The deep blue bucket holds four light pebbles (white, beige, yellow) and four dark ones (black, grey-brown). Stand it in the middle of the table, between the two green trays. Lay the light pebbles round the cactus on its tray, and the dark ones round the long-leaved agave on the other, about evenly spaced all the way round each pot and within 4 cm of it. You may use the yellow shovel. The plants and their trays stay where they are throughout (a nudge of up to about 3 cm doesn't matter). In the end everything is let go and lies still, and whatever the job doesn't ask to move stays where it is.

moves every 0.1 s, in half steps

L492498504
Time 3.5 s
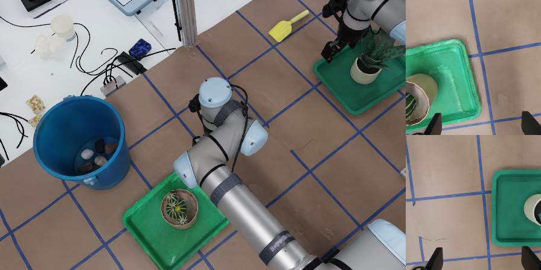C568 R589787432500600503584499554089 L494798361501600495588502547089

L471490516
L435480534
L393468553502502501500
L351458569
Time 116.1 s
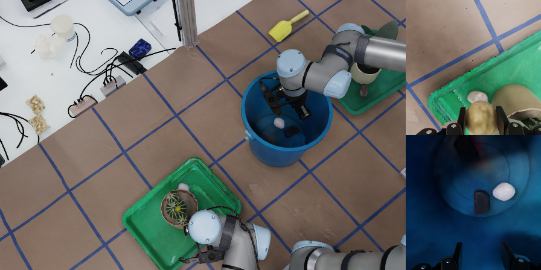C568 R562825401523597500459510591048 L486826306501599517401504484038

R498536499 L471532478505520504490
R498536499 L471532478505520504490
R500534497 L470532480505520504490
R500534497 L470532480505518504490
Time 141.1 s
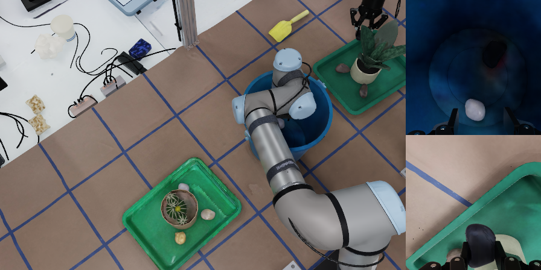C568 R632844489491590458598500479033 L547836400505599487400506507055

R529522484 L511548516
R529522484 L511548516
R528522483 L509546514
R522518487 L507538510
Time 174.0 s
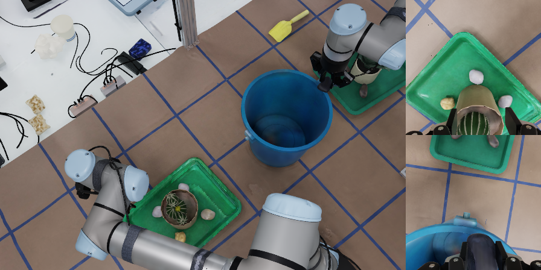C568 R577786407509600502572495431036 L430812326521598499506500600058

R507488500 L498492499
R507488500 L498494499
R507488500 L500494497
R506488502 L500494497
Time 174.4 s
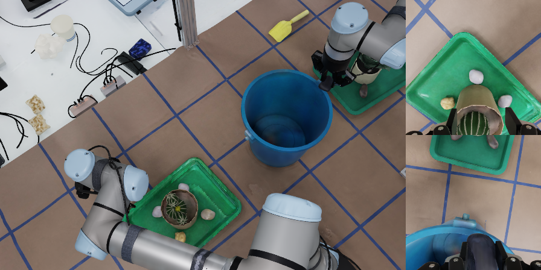C568 R578785407508600502572495431036 L430811326521598499506500600058

R506488502 L500494497
R506488502 L498492499
R504488501 L498494499
R504488501 L498494499
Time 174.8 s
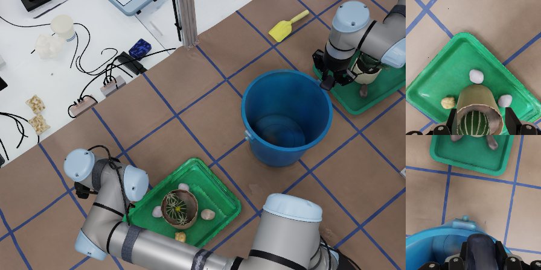C568 R579785408509600502572495431036 L430811326521598499506500600058

R503490500
R503490500
R503492500
R501492498
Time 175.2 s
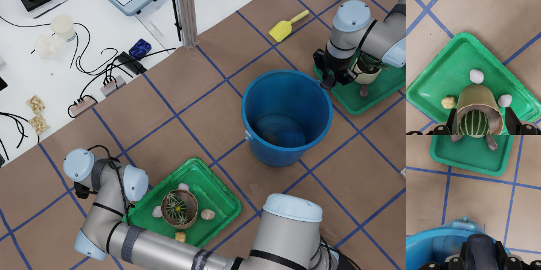C568 R579784408508600502572495431036 L430810325521598499506500600058

R501492498
R501494498
hold
hold
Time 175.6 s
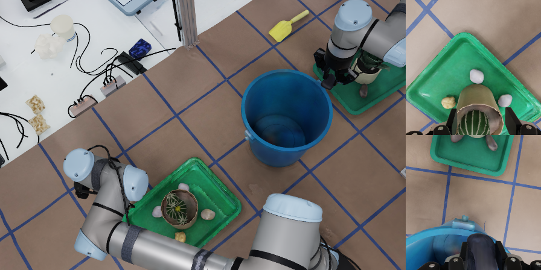C568 R579783408508600502573496431036 L430810325521598499506500600058

hold
hold
hold
hold
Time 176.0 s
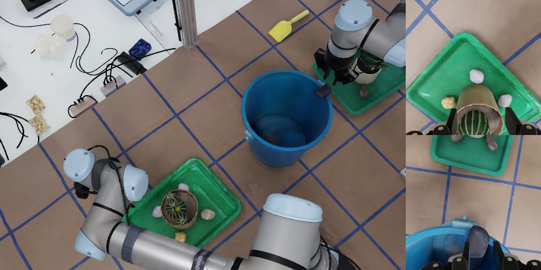C568 R579783408508600502573496431028 L430810325521598499506500600058

R500502500500500500470
R500502500500500500475
R500502500500500500480
R500502500500500500484
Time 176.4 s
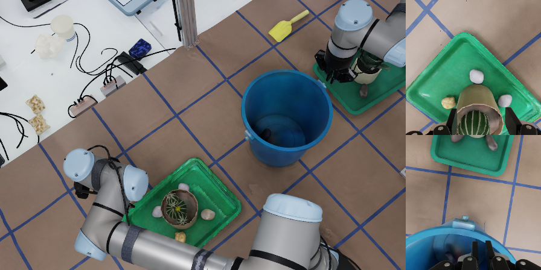C568 R579783408508600502573496431010 L430810325521598499506500600058

R500502500500500500488
R500502500500500500493
hold
hold
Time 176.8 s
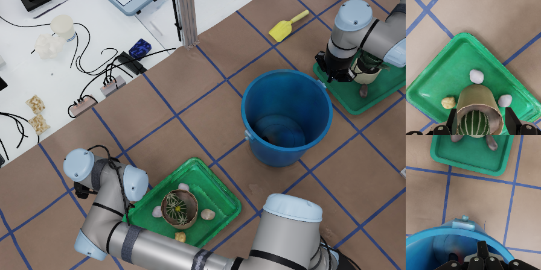C568 R579783408508600502573496431001 L430810325521598499506500600058

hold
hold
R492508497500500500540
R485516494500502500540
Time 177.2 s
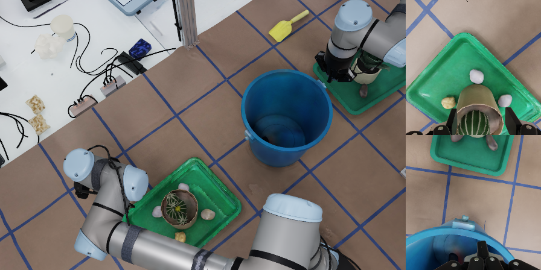C568 R579783408508600502572496431001 L430810325521598499506500600058

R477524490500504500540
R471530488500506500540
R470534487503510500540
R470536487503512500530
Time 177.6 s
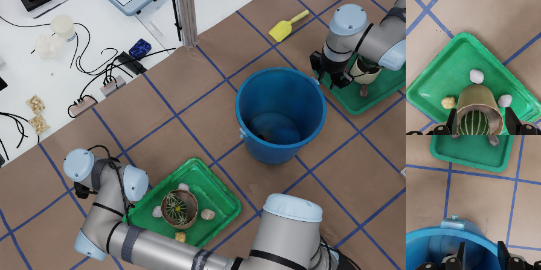C568 R576786407508600502571496429041 L430810325521598499506500600058

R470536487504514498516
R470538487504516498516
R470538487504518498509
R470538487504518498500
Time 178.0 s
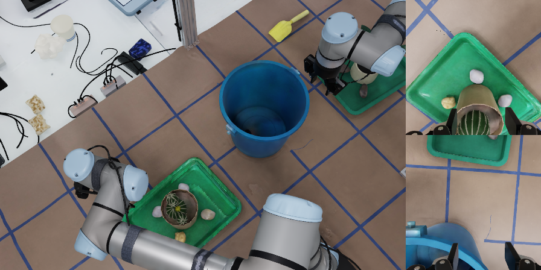C568 R573791405508600503566497425057 L430810325521598499506500600058

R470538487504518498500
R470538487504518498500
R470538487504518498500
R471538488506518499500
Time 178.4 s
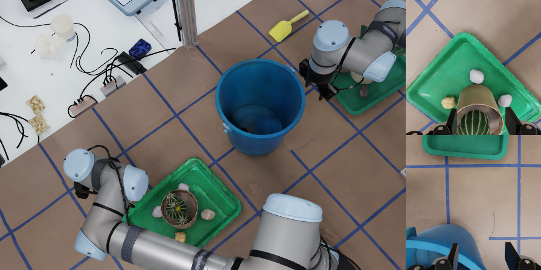C568 R569795404509599504560498420057 L430810325521598499506500600058

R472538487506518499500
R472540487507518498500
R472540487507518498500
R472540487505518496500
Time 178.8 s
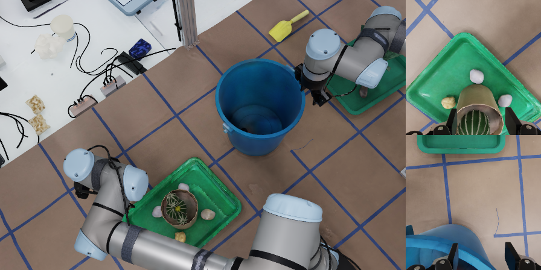C568 R566799402510599506554500416057 L430810325521598499506500600058

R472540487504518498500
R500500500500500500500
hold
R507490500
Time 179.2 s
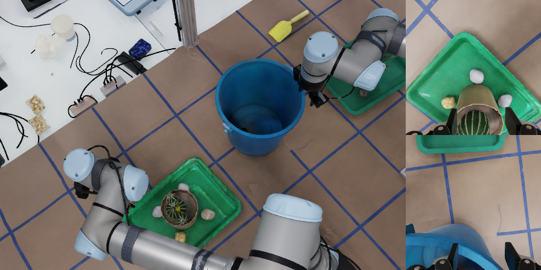C568 R565799402509599507551501414057 L430810325521598499506500600058

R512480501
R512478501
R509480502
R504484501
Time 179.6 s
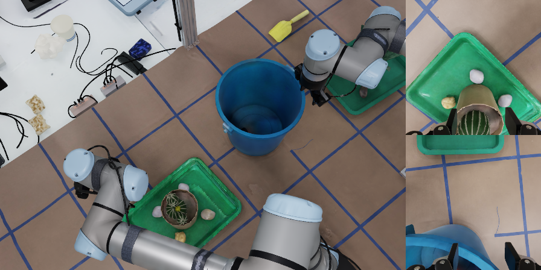C568 R566798402510599507553500415057 L430810325521598499506500600058

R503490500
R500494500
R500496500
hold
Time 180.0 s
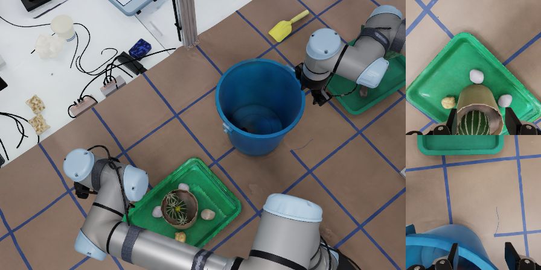C568 R566797402510599507553500415057 L430810325521598499506500600058

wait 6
R496500492499490502500
R492500484496478505500
R486498475496464509500
R482500467494452511500
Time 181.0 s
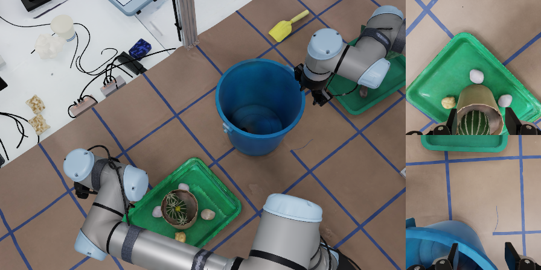C568 R565797401507600506559500420057 L430810325521598499506500600058

R479498464494446511500
R479498462496442512500
R477498460496440512500
R477498460498440513500
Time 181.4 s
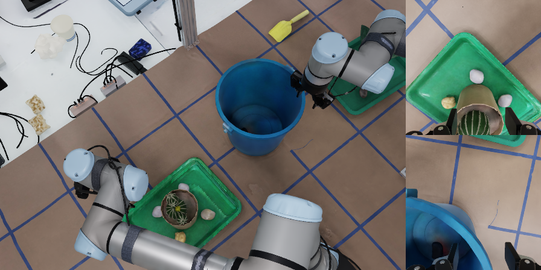C568 R563796396501600505576502436057 L430810325521598499506500600058

R477502460498440513500
R479506462499442514500
R481516468499452512500
R484526475500462510500
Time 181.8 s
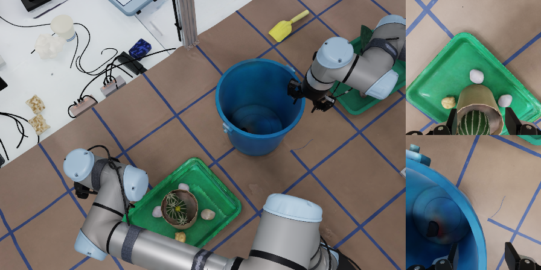C568 R560796393495600504588506453057 L430810325521598499506500600058

R488534483501476506500
R491540488500486503500
R494544495499492502500
R495546496
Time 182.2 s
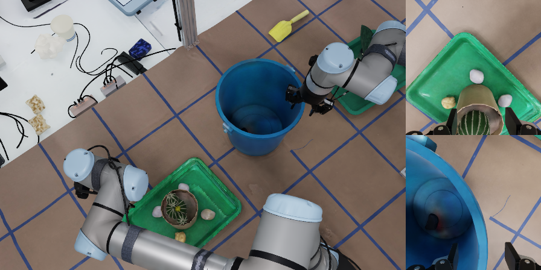C568 R559801391492600504592509462057 L430810325521598499506500600058

R496550499
R496550499
R497540500
R497538500
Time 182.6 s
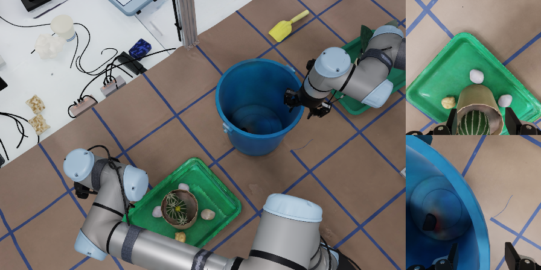C568 R558805391492600503592509463057 L430810325521598499506500600058

R497536500
R499534502
R499526502
R500520500
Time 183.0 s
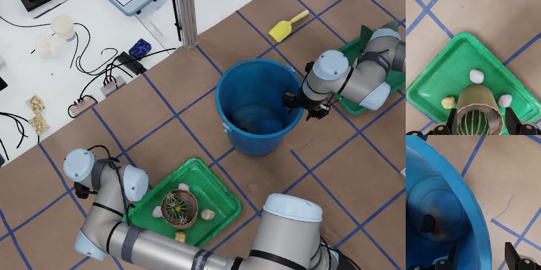C568 R558809391492600503592509463057 L430810325521598499506500600058

R500514500501500498460
R500510500501500498460
R500508500501500498460
R500506500
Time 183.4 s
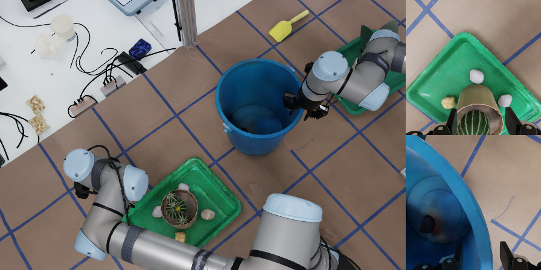C568 R558810391492600503592509463038 L430810325521598499506500600058

R500504500500500500460
R500504500500500500470
R500502500500500500484
R500500500500500500484
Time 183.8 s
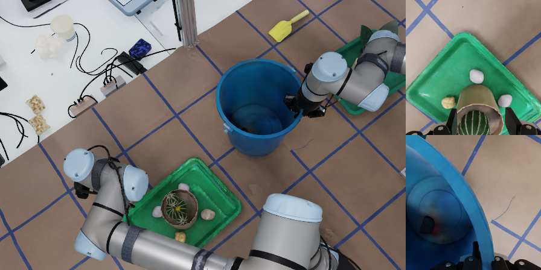C568 R558810391492600503592509463010 L430810325521598499506500600058

R500500500500500500491
R501500498500500500493
R501500498500500500493
R501500498500500500493
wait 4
R501496498
R501492498
R501482498
R501474498
